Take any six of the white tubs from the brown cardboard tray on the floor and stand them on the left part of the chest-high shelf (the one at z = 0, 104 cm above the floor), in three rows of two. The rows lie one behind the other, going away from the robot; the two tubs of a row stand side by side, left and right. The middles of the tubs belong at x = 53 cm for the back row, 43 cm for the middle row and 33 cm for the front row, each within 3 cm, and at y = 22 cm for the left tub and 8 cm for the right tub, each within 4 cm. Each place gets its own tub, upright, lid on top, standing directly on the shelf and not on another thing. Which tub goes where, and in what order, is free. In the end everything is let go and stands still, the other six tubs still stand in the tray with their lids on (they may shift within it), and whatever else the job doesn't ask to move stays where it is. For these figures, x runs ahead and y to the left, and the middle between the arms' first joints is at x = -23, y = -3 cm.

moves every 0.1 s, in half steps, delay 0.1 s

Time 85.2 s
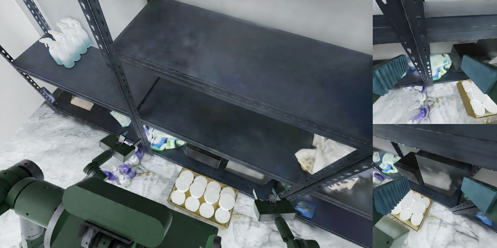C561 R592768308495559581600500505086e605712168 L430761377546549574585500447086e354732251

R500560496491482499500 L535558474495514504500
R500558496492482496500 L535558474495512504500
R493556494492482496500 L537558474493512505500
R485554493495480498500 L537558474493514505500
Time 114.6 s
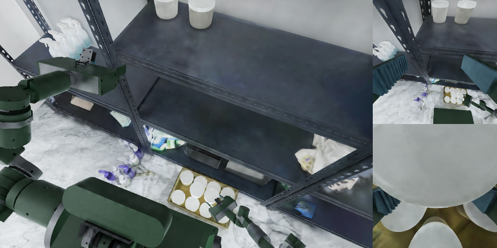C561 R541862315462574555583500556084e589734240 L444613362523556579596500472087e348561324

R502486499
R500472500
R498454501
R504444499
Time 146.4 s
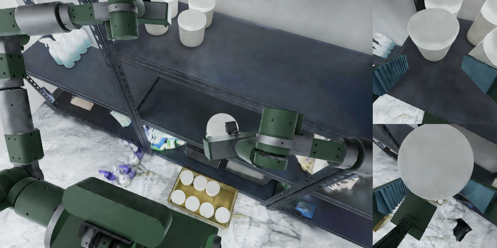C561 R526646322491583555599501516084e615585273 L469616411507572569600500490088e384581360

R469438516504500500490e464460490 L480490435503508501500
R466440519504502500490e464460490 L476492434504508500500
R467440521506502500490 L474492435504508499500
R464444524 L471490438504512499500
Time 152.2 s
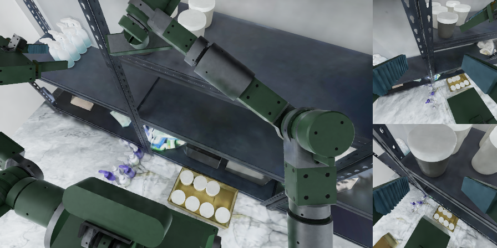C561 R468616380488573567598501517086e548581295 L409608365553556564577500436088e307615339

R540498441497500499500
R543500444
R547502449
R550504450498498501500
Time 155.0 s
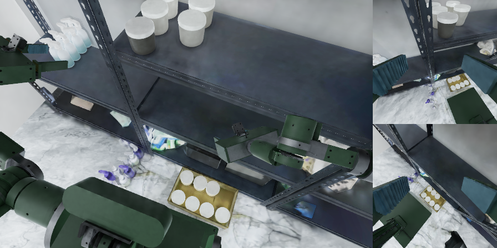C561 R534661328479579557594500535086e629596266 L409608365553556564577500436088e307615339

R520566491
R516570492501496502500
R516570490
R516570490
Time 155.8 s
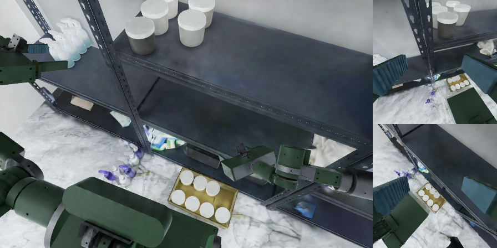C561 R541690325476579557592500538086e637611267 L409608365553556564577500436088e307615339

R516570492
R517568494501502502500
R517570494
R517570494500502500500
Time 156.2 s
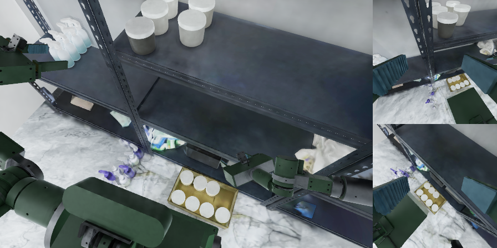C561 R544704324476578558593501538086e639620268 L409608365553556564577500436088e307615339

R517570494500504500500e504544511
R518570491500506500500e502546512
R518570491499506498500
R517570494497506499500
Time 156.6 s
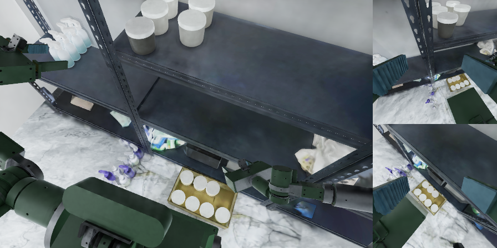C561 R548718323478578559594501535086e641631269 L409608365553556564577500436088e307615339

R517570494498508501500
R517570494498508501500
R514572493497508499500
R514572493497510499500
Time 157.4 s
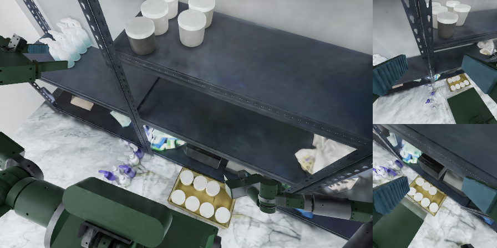C561 R554747321486579559598501521086e640656270 L409608365553556564577500436088e307615339

R505572492497512499500
R504572492496514500500
R504572492496514500500
R499572492496514501500
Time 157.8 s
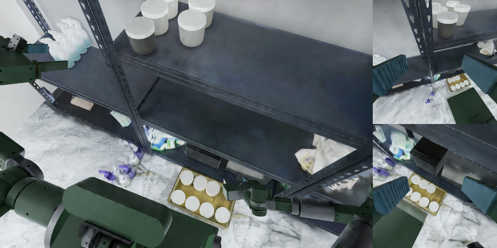C561 R556762320493581558599501511086e637669270 L409608365553556564577500436088e307615339

R497572491496516501500
R495572491496516500500
R490570491496516500500
R488570490496516500500
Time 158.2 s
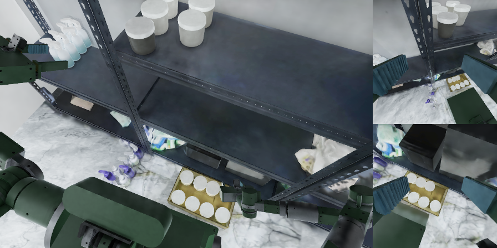C561 R556777318500582557600501500086e632682271 L409608365553556564577500436088e307615339

R488570490496516500500
R486570490496518501500
R482570492496518501500
R482570492494516500500
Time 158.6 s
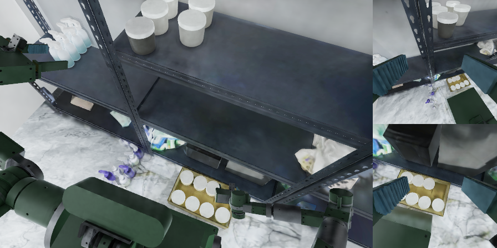C561 R554792317507584554599501487086e624695270 L409608365553556564577500436088e307615339

R479568491494516502500
R479568491496518501500
R479568491496518501500
R478568491494516502500
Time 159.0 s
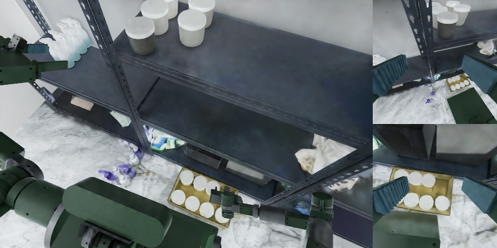C561 R550806315513586550597501474086e614706269 L409608365553556564577500436088e307615339

R476568492494516502500
R476566492496516501500
R475568490496516501500
R476568492494516502500
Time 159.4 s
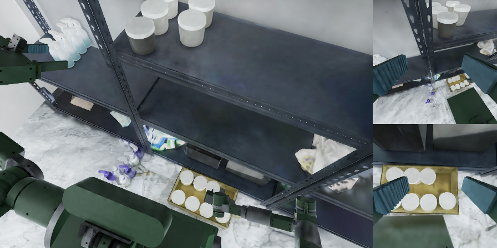C561 R546820314518587545593500462086e604715268 L409608365553556564577500436088e307615339

R476566492494514502500
R478566493497512503500
R478568493497512503500
R481568494496512501500
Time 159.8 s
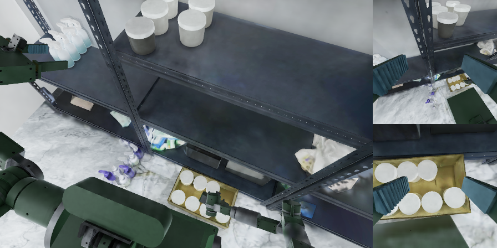C561 R542835313521589540588500453086e593722265 L409608365553556564577500436088e307615339

R485540495498506501500
R490534495500504500500
R495540498
R493540498498504501500
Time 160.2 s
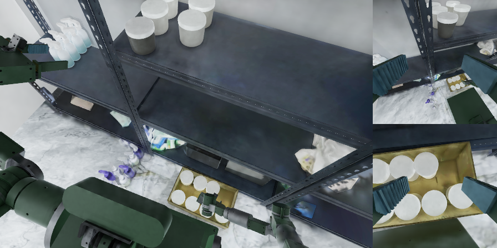C561 R540844312523589539586500449086e585726264 L409608365553556564577500436088e307615339

R493532498
R495526498
R495520498
R497516499
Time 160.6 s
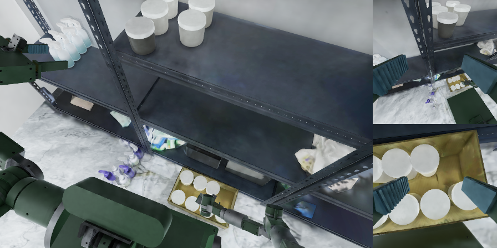C561 R539851312523590537585500447086e580729263 L409608365553556564577500436088e307615339

R498514501
R500510500
R498510501
R500510500
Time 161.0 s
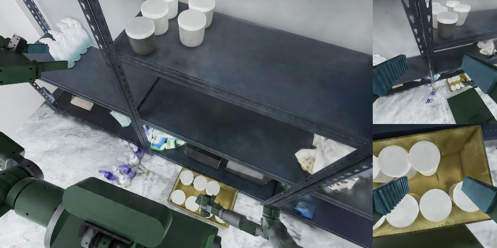C561 R539854312523590537585500447086e577729263 L409608365553556564577500436088e307615339

R500510500
R500510500
R498506501
R497500499
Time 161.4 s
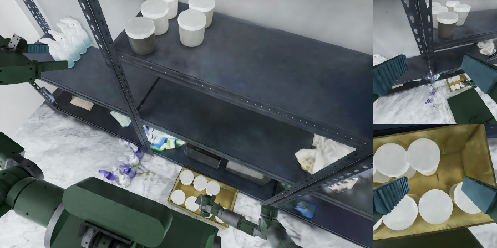C561 R539856312523590537585500447086e576730262 L409608365553556564577500436088e307615339

hold
hold
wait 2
R499518496500502500500
R499536492
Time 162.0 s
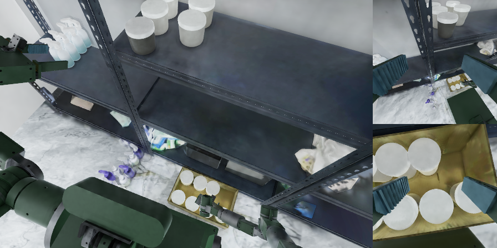C561 R539856312523590537585500447086e574730262 L409608365553556564577500436088e307615339

R495544493
R495546498
R496540500
R496534500
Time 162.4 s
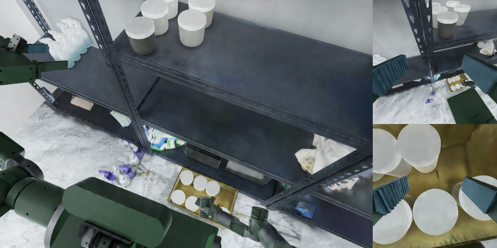C561 R539865311524590537584500446086e565732261 L409608365553556564577500436088e307615339

R496526500
R495516498
R496514500
R498514501
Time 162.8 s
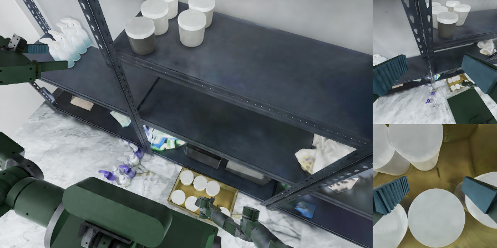C561 R539870311524590537584500446086e556732262 L409608365553556564577500436088e307615339

R496514501
R498514501
R492510490
R487506481
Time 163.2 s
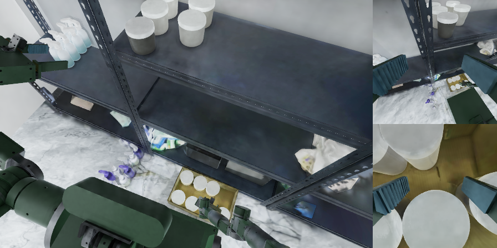C561 R539873311524590537584500446086e548731262 L409608365553556564577500436088e307615339

R490504478
R490502478
R494502483
R498502488
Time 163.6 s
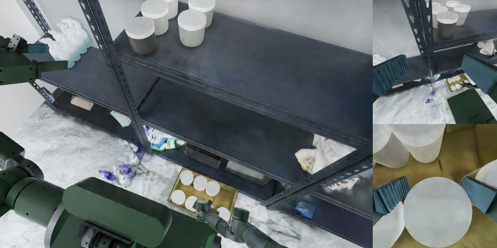C561 R536874308523590538585501447086e548732260 L409608365553556564577500436088e307615339

R499500496
hold
R500500500502502499460
R500500500502500499460
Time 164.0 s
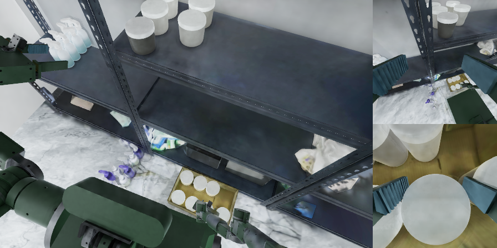C561 R536874307524589538584501446086e548732260 L409608365553556564577500436088e307615339

R499500498500500500460
R500500500500500500460
R500500500500500500460
R501488502
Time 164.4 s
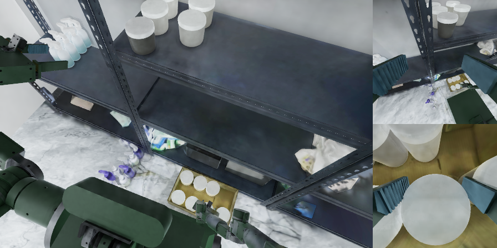C561 R536874307524589538584501447085e549733260 L409608365553556564577500436088e307615339

R502474506
R505458509
R508446510
R512422515
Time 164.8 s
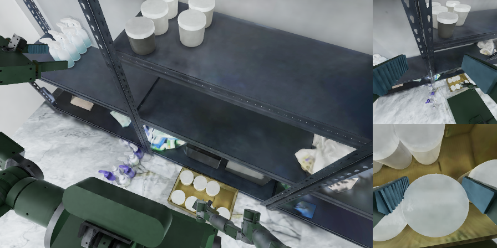C561 R535867307523590538584501446083e561733260 L409608365553556564577500436088e307615339

R512400521
R516390526e598474513
R518388525e587470515
R522386520504494499490
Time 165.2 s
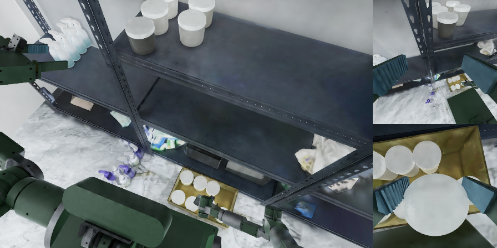C561 R536847311523590537584501446083e581728262 L409608365553556564577500436088e307615339

R524384514508488497490
R529392509509484495490
R526400507509482495490
R524424506507484495490
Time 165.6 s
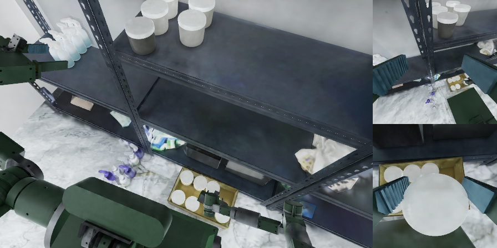C561 R541824313521588543589501454083e597721266 L409608365553556564577500436088e307615339

R518446504506488498490
R510472503504494499490
R505492502
hold
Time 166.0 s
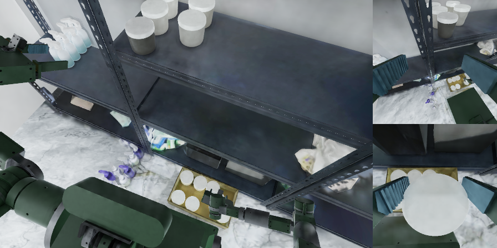C561 R544814313519586547592501460083e604715267 L409608365553556564577500436088e307615339

hold
hold
R505460502504490499490
R511422500508480497490
R518398504511474496490
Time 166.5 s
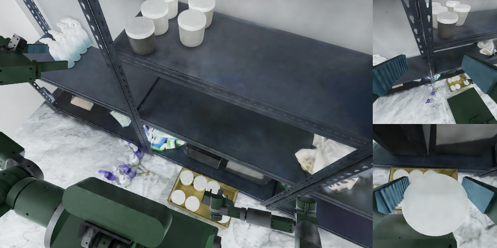C561 R544809313517585550594501466083e607713268 L409608365553556564577500436088e307615339

R520388503513470495490
R519382506514470497490
R517380506515470499490
R514382510513468500490
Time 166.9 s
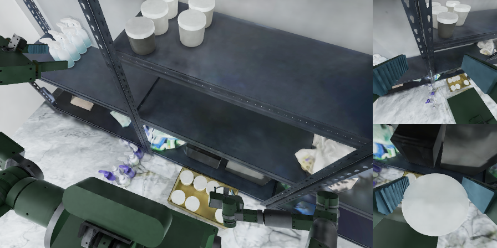C561 R547786313507580560599501487084e620699270 L409608365553556564577500436088e307615339

R512382510512468498490
R507380512513470500490
R503380514511470500490
R496382518509468501490
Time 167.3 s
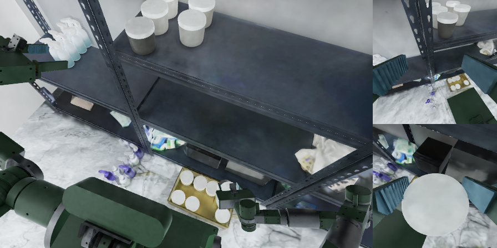C561 R549761315492574566599501511084e633679271 L409608365553556564577500436088e307615339

R491382522509468501490
R484382525509470501490
R478384527507472502490
R472384529505476502490
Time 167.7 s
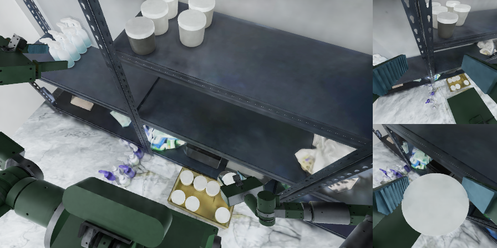C561 R546737318476571566594501533084e640654270 L409608365553556564577500436088e307615339

R469384531504480500490
R467384527504484500490
R466384523503488501490
R466384519502494499490
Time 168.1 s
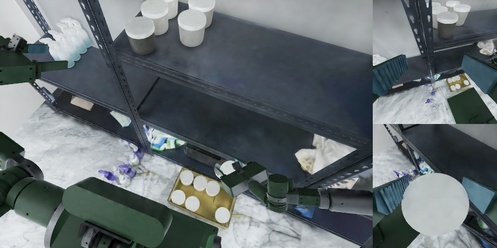C561 R540714324466569564589502545084e639628270 L409608365553556564577500436088e307615339

R468382516
R472382510502502499490
R474382503503504501490
R475382503503508501490
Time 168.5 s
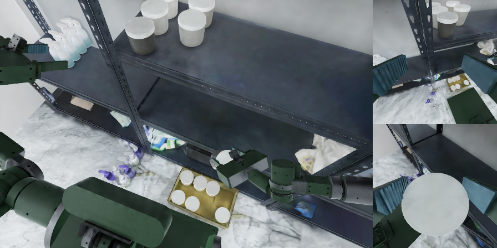C561 R533690325466569563589502546084e633605268 L409608365553556564577500436088e307615339

R479382501502512499490
R478380499502514499490
R478380499502514499490
R479382501502516499490e450416452
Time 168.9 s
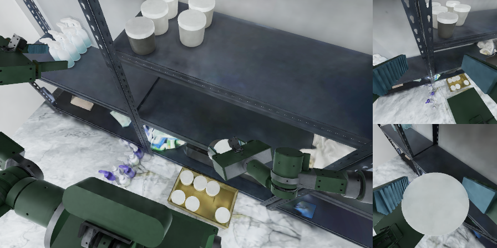C561 R529666325472569567593502538085e626587261 L409608365553556564577500436088e307615339

R479382501502518499490e447420454
R477380506502520499490
R476382509500522500490
R473384514500522500490
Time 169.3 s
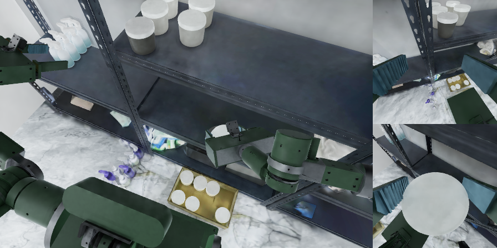C561 R524642326482569570597501524085e615572253 L409608365553556564577500436088e307615339

R470386522502522499490
R464394535502524499490
R461400544500524500490
R454416562500522500490
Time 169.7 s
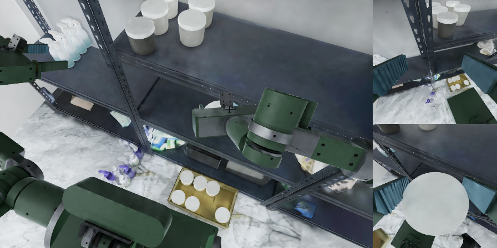C561 R518618333495569572600501506085e600562252 L409608365553556564577500436088e307615339

R452432577500522500490e393470533
R457458573500518500490e406482535
R464476564502512499490
R468484559499510498490
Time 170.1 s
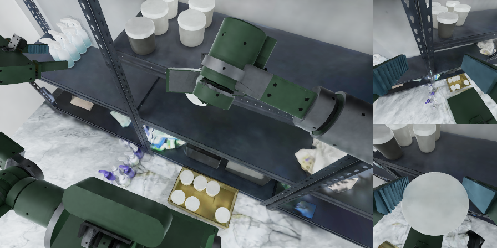C561 R509606347505569572600501493085e581557259 L409608365553556564577500436088e307615339

R470490562499508498490
R470494564500508500490
R470496564500508500490
R472502564500508500490
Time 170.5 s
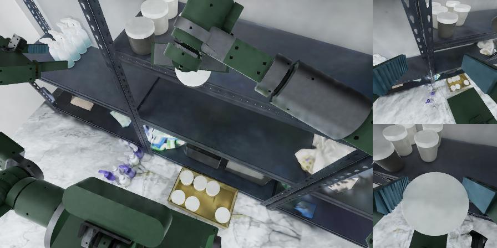C561 R504603361510569572599501486085e568559267 L409608365553556564577500436088e307615339

R473504565500508500490
R473506565500506500490
R476508567500506500490
R480512567500508500490
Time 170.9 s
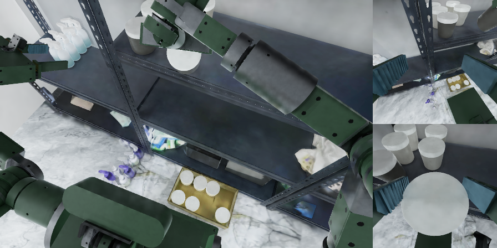C561 R498604374513569571598501481085e556563276 L409608365553556564577500436088e307615339

R480514567500508500490
R486520548
R493526528500504500490
R498524511
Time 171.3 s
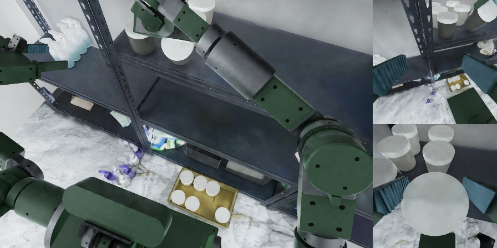C561 R494607386517569571597500477085e546569283 L409608365553556564577500436088e307615339

R500518504
R503512514
R505506526e500520523
R507506531e499524526
